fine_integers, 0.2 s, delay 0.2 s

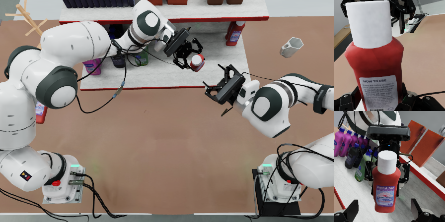R 354 -168 324, 82 51 -27, 57 -63 53, 89. L 437 -128 271, -44 -72 -54, -56 68 -47, 65. Camera -94 15 1044, 36 0 -93, 0 -100 0
35411,-16827,32447,21003,13493,18825,8860,43699,-12764,27125,4988,-22349,9099,6529

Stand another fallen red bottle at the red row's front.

36193,-15408,32855,21603,13361,19162,8847,43633,-12585,26996,5003,-22394,9109,2586
